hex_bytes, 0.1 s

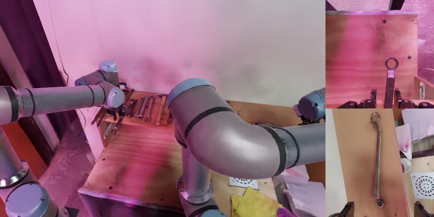R 571 535 602, 8 85 52, -33 52 -79, 88. L -240 703 774, 0 100 0, -98 0 20, 29. Camera 1029, 0 63 77, 100 0 0

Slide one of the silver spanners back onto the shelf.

8008008008008008000007FC7FC800800800800AD0
